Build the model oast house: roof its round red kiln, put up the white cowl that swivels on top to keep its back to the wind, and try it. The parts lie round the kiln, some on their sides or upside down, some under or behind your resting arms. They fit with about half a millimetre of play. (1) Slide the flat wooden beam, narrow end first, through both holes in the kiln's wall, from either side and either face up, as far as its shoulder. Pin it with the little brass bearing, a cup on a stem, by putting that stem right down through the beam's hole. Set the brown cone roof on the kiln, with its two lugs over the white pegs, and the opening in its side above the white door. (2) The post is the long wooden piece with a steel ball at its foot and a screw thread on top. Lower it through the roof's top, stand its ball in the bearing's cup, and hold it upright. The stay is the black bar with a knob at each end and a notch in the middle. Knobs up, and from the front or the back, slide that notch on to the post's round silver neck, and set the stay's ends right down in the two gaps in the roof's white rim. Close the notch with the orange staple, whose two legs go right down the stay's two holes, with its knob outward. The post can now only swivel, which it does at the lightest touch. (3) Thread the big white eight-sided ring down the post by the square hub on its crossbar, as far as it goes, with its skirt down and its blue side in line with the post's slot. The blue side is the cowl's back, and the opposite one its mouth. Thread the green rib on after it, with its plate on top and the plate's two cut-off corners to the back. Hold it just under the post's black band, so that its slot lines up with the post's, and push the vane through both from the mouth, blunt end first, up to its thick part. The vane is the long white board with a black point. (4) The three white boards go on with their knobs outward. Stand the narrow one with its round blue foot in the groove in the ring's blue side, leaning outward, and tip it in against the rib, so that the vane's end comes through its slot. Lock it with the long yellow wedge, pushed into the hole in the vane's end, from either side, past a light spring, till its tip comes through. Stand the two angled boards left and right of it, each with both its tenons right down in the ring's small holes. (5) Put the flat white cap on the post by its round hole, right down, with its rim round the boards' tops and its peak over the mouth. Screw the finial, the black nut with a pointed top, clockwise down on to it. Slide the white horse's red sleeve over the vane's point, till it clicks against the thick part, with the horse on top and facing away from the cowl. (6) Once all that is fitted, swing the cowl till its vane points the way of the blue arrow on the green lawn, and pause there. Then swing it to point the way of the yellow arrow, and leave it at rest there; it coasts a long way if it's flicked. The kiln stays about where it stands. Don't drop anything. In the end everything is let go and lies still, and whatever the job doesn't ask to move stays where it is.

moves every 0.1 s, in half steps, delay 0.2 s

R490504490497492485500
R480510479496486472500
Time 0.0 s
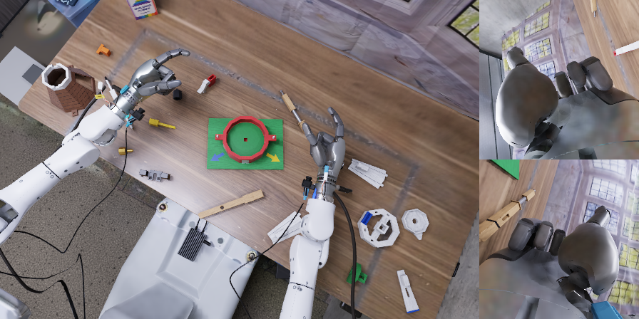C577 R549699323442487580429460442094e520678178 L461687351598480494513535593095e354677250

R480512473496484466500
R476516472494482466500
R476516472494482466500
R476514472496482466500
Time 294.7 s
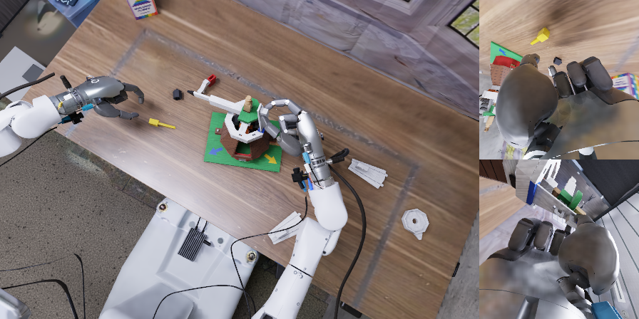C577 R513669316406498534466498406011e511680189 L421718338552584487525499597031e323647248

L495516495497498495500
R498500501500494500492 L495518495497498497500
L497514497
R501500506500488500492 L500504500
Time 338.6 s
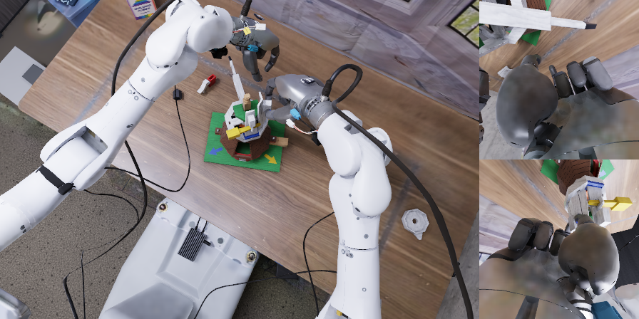C577 R515671321464593500489496401012e544648200 L513682348506596474546520586025e420646282

R500510500
R500510500
R500510500
R500500500
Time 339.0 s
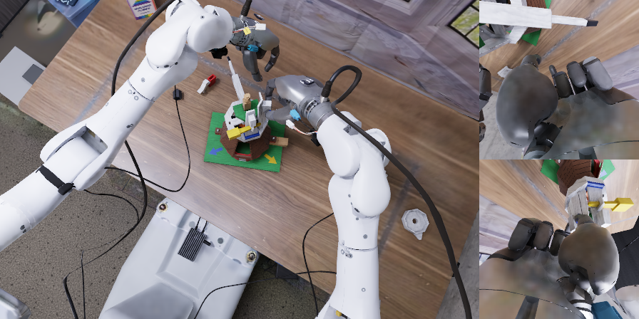C577 R515671321464593501489497401012e543648200 L513682348506596474546520586025e420646282

hold
hold
hold
hold
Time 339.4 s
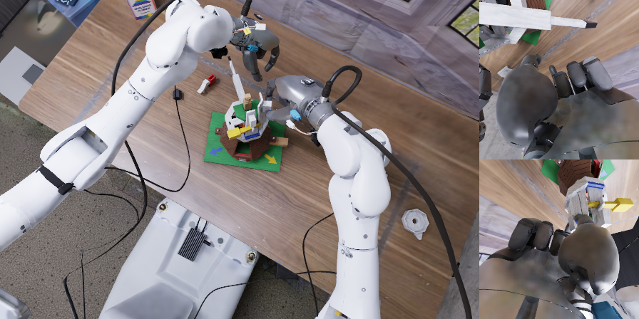C577 R515671321464593500489496401012e543648200 L513682348506596474546520586025e420646282

hold
R498502500
hold
R498502501
hold
R500502502
R502502500
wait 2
R500502500
hold
R500504500
R500506500
R500506498
R500508498
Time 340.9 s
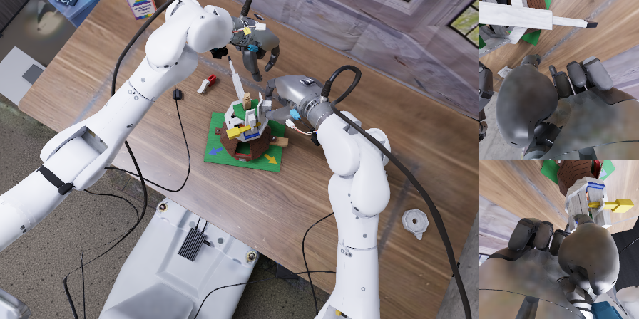C577 R515672321464593500489496401012e543648200 L513682348506596474546520586025e420646282

R500508498
R500506498
R500506498
R500506498
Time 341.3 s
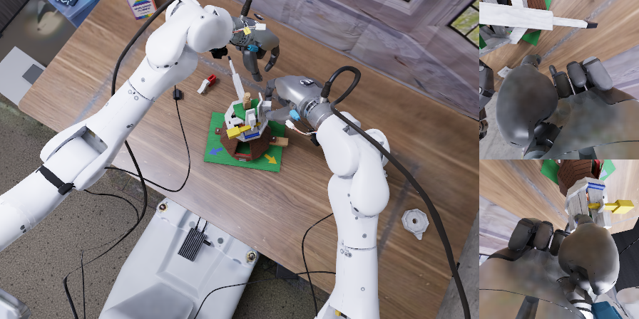C577 R515673321464593501489496401012e543648200 L513682348506596474546520586025e420646282

R500504498
R500504498
R500504498
hold
hold
R500500500
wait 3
R500500500500500500517
R500500500500500500517
R498500500500500500511
R501494502
R501492502
R500494502
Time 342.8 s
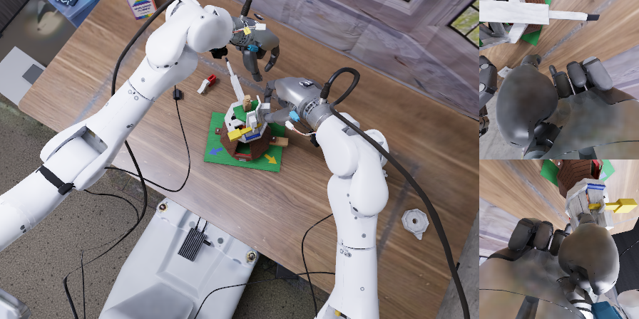C577 R515674321464593500489495401023e543648200 L513682348506596474546520586025e420646282

R500494502
R500496502
hold
hold
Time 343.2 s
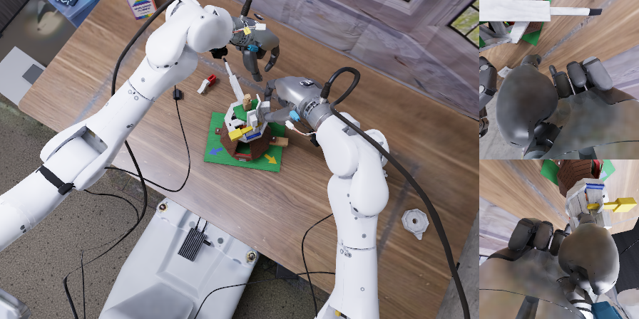C577 R515673321464593500489496401023e543648200 L513682348506596474546520586024e419646283

hold
R508476500 L490474491499514494500
R516454500 L479450483500528490500
R546466496501504496500 L470448489501530488500
R570492490500508492500 L470460489501528488500
R558510487497508493500 L479476495500518492500
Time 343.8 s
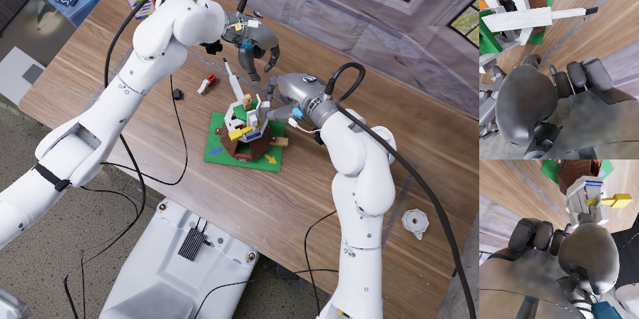C577 R518667321465593501489497401023e544646200 L511675344508596473560517578024e416646285

R551524485497508493500 L482484496499514494500e466492521
R553540484498508491500 L484488488499518494500e462490522
R560548479496508491500 L477490495503520495500
R540534485497506495500 L485494494503512497500
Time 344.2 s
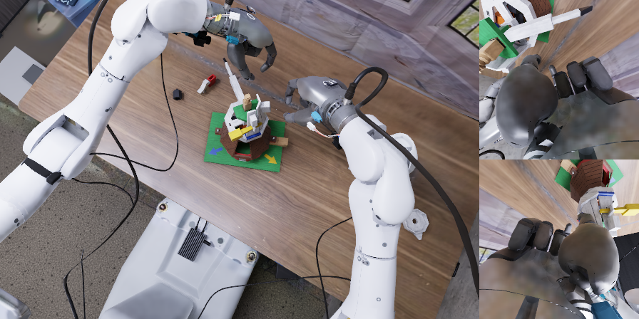C577 R531672318471596502483497402023e547645196 L507670342510595470573513567024e410645288

R542534485497506495500 L486496497501512496505
R551540485497508493500 L484494490499518494505e474486516
R564548480496510491500 L479496491500520492500e469482519
R542536485497506493500 L482502500503512497500
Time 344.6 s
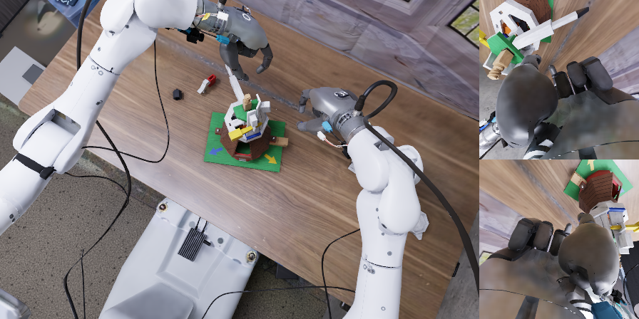C577 R539678316475597502479497402023e547645193 L505668339512594469580510559026e407644290

R540536485497506493500 L487506495501512496500
R549542483497508493500 L487504487499518494500
R563550478496510493500 L482504490499520494500
R543538483495506495500 L486504497499512496500e485478513
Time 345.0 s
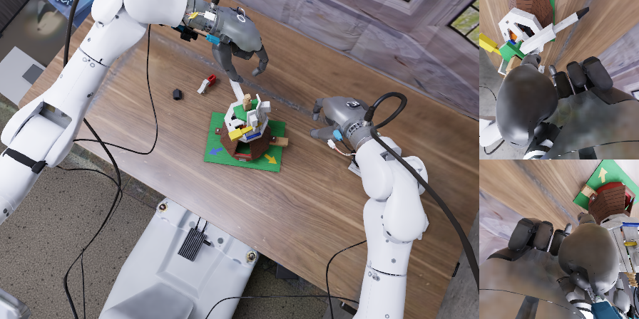C577 R548684314481598503474497404023e548646190 L502668338512594468586506550026e403641293

R540536485496506493500 L489508495499512494500e485478513
R549542485498508491500 L481520492501518496500
R559552477496510491500 L480526489501520496500
R539540480495506495500 L489514493501512496500
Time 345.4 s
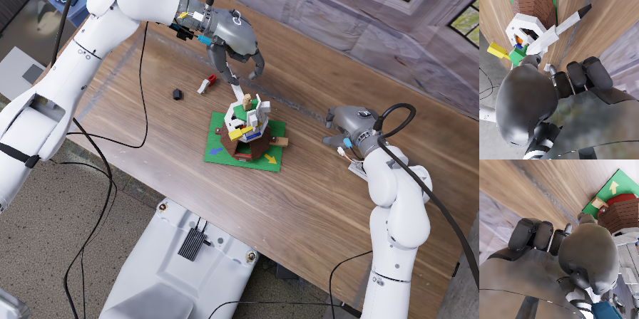C577 R558691311486599503469498405023e549646187 L499670336513593466592502540026e402638295

R539538482497506495500 L497504495
R551542483497506493500
R561552477496508493500 Le497488505
R541538483495506495500 Le495488505
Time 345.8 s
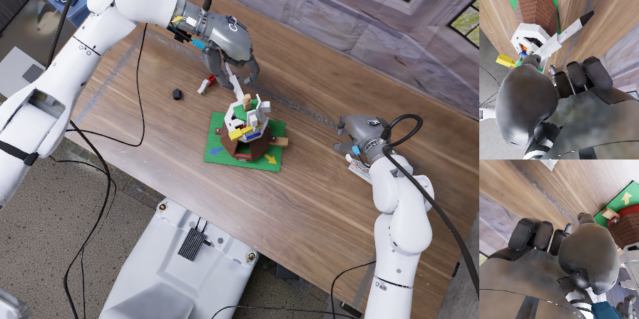C577 R567698308491600502464499407023e549646185 L498671335513593466594500535026e402636295

R541536483495508495505 L498506501
R549542483498508491505
R556548478498508491500
R539540480495506495500
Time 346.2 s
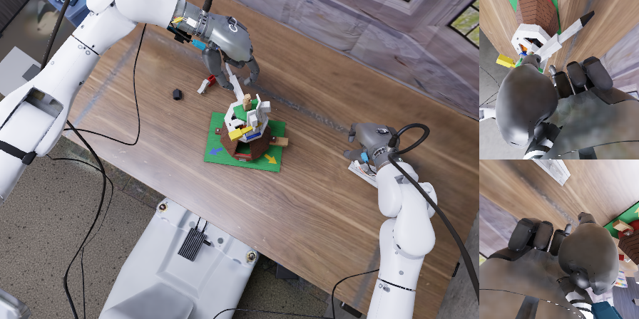C577 R576704306497600501460500408027e549647185 L498672335512593466594500535026e401635296

R533532483495506497500
R531526489499506496500
R528524492499504496500
R521524490497504497500 Le497488505
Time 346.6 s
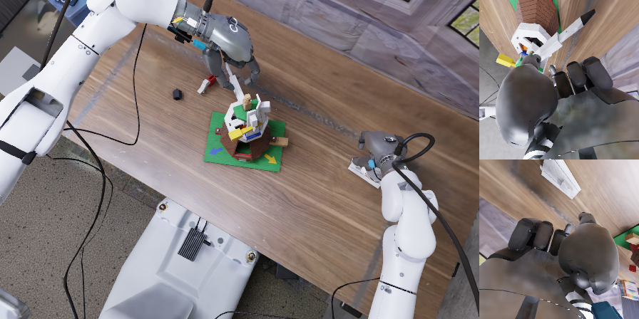C577 R584710303501600500456500410027e549647185 L498672335513593466594500535026e401635296

R516520491 Le497488505
R513514495500502498500 L495504503
R513512495
R512514494499502498500
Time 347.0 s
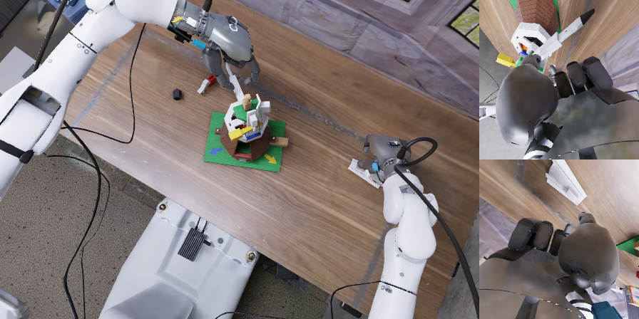C577 R588714302503600499454500411027e548648185 L498672335512593466594500535026e400634296

R514516493
R512514494
R507510496498502500500
R502506499
